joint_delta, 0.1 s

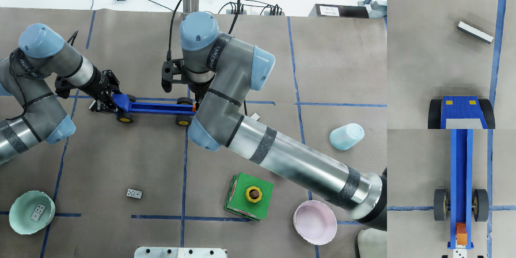R joints 37 -34 74 -95 113 -29, 542 -49 110, 0 -7 -100, 100 -2 0, 37. L joints -46 -122 -77 -129 -131 -157, 550 213 72, -2 -34 -94, 100 -1 -2, 47. Camera 195 -22 807, 35 0 -94, 2 -100 1

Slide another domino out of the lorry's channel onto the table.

R506481518512507501499 L500500500500500500459
